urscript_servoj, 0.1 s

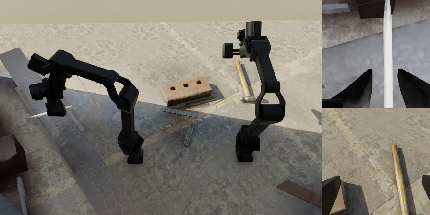R joints -1 71 73 -43 0 1, 356 -232 276, 76 0 -66, -2 -100 -1, 86. L joints 69 86 91 -76 -17 -39, 66 540 239, -17 40 -90, 93 36 -1, 27. Camera -685 114 1097, 66 0 -75, -1 -100 -1
servoj([-0.0115, 1.2350, 1.2759, -0.7586, -0.0007, 0.0158]) # right
rq_move(0) # right
servoj([1.1997, 1.4947, 1.5816, -1.3294, -0.3019, -0.6818]) # left
rq_move(176) # left

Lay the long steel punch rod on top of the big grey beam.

servoj([1.1999, 1.4926, 1.5874, -1.3309, -0.2982, -0.6763]) # left
rq_move(178) # left
